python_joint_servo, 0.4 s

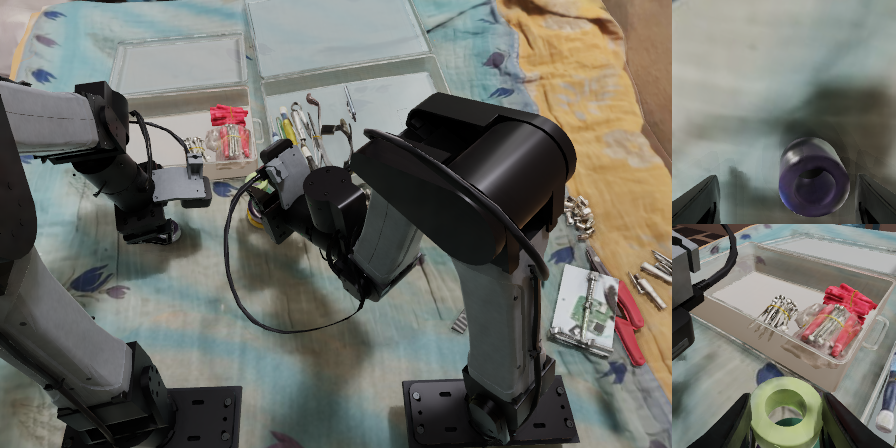R joints 41 116 28 73 -4 1, 322 89 96, 68 69 -25, 71 -71 -3, 34. L joints 11 101 53 -37 5 86, 298 251 37, 10 -8 -99, -96 -26 -8, 67. Camera -61 -4 638, 50 -3 -87, -3 -100 2
right.servo_j([0.720, 2.031, 0.495, 1.279, -0.065, 0.009])
right.gripper.move(0.034)
left.servo_j([0.186, 1.767, 0.925, -0.641, 0.093, 1.496])
left.gripper.move(0.067)

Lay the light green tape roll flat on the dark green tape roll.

right.servo_j([0.727, 2.096, 0.503, 1.315, -0.049, 0.006])
right.gripper.move(0.000)
left.servo_j([0.179, 1.794, 0.909, -0.642, 0.092, 1.488])
